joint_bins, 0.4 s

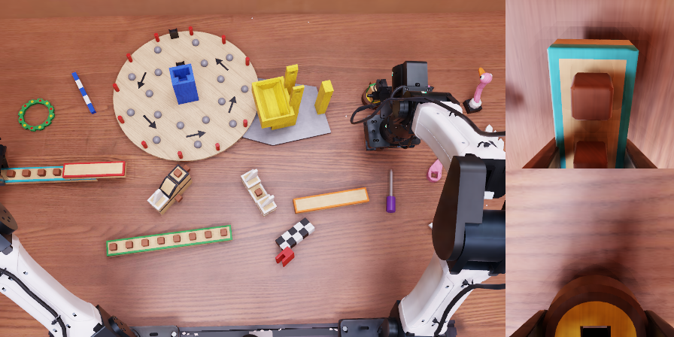R joints -3 115 75 -38 -1 -6, 406 -275 34, 20 1 -98, 5 -100 0, 51. L joints 39 135 108 -65 0 -51, 342 530 30, -3 -3 -100, 100 1 -3, 31. Camera 48 24 895, 32 -2 -95, -3 -100 1

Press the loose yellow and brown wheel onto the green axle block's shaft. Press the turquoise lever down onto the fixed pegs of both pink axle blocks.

130 151 199 80 124 106 124 138 89 94 119 126 131 68
